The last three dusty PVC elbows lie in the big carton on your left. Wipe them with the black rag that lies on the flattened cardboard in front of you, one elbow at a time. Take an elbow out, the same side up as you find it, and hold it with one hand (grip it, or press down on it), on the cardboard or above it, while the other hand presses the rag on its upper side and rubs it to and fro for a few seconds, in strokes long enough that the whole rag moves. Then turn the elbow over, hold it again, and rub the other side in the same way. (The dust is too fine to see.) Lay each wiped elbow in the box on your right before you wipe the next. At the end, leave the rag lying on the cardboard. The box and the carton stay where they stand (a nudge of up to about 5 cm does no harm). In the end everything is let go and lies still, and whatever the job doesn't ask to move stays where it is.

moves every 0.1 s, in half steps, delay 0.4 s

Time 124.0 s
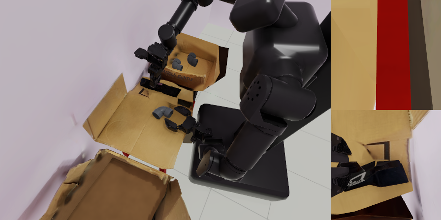C559 R482721418489599504552503586009e540617473 L504727381421510561439499421080e552663286

R494534475497502499514 L430424440552486428500
R497512495498502501508 L433430445549482432500
R500502504500500500506 L461454468530488458500
R500500500500500500515 L459460472531476462500
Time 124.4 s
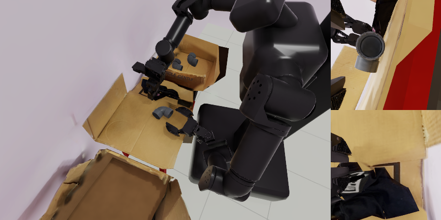C559 R480732405489599503552503586008e536625463 L500717370427525563448540424080e550652270

R500498500500500500515 L451462467543462445500
R509470492500500500523 L435450460549452439500
R520440483500500500517 L434450463547450440500
R525430468498502501522 L436450465548450441500
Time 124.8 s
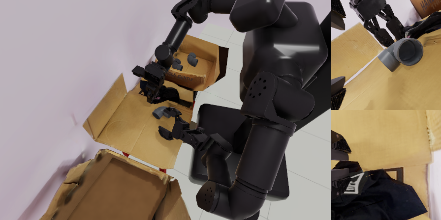C559 R480733405489599502552504585018e535626461 L490708362430536562482575436080e546638257

R534436460498502501515 L438452465542454450500
R524464471498500501510e508502509 L458462479528468466500
R533472463497502502513e509512504 L461464479529468468500
R529486475498504501510 L477482482522476475500
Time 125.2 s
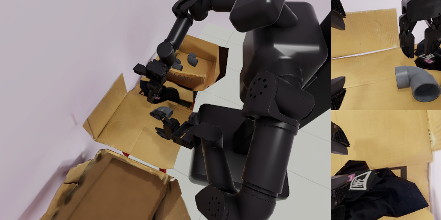C559 R484725402490599503553503585043e536625463 L478701353430550551538587468080e546630252

R546482457497504499507 L464470476525470475500
R528488473 L480484484521476477500
R547484454496502500510 L470474471527464476500
R559476447497508502510 L475482459538448462500
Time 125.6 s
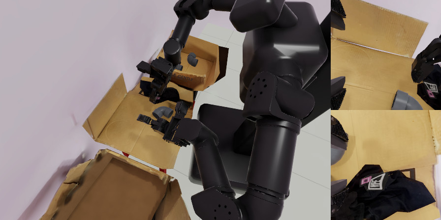C559 R489719397489599503554504584056e537625465 L472696349432557546562578495080e545625250

R579472430496506500517 L468476445542436462500
R580474429497506499512e480506461 L470478441542434465500
R549486458497504499508e478490472 L476484442540434463500
R515494486 L477486441539434464500
